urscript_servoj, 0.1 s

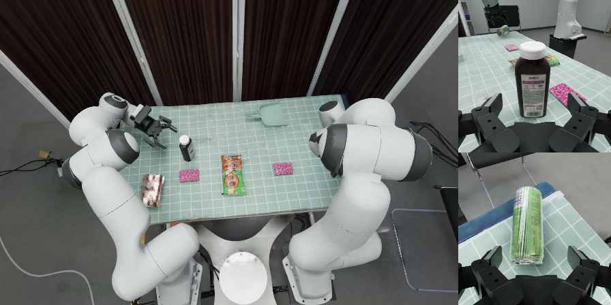R joints 4 14 -24 -139 -39 133 89, 371 -496 88, -35 -46 -82, -83 55 5, 85. L joints 33 55 -17 -79 -29 76 98, 536 277 115, -47 -81 -34, -87 49 1, 85. Camera -102 48 1158, 47 -2 -88, -7 -100 -1
servoj([0.0652, 0.2484, -0.4226, -2.4218, -0.6870, 2.3230, 1.5607]) # right
rq_move(0) # right
servoj([0.5817, 0.9594, -0.2962, -1.3741, -0.4994, 1.3292, 1.7171]) # left
rq_move(1) # left

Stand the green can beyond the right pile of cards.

servoj([0.0702, 0.2552, -0.4330, -2.4239, -0.7241, 2.3566, 1.6094]) # right
servoj([0.5884, 0.9662, -0.2964, -1.3661, -0.5038, 1.3245, 1.7206]) # left
